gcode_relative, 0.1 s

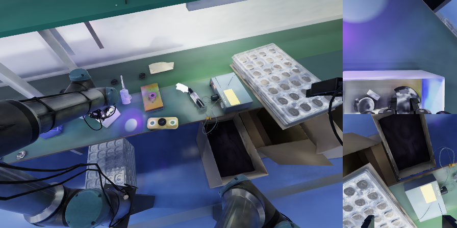R 376 -370 404, 47 3 -88, 2 100 5, 88. L 426 517 35, -15 8 -99, -87 46 17, 20. Camera 77 -6 749, 49 14 -86, 14 -99 -8

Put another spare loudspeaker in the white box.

T2 G91 G1 X0.0 Y0.0 Z0.0 A0.0 B0.0 C0.0 S0.0
